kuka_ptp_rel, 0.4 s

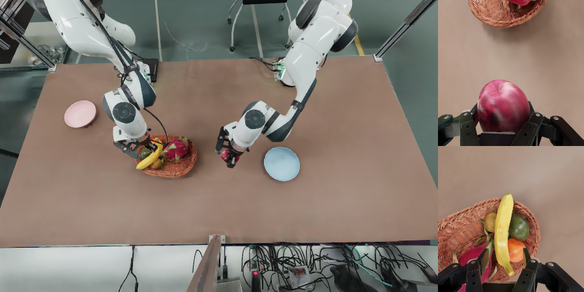R joints 11 13 12 -113 -14 120 64, 537 -328 196, -4 -18 -98, -53 -83 18, 57. L joints -18 36 -23 -90 8 135 65, 601 85 170, 8 -19 -98, -97 21 -13, 68. Camera 864 45 1050, -35 -2 -94, 2 100 -3

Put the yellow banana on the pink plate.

R: PTP_REL {A1 0.48, A2 0.77, A3 -0.12, A4 -0.11, A5 -0.24, A6 1.05, A7 1.02}
R: GRIP(57.0)
L: PTP_REL {A1 2.96, A2 -0.63, A3 0.57, A4 0.24, A5 0.57, A6 -7.59, A7 3.00}
L: GRIP(27.6)
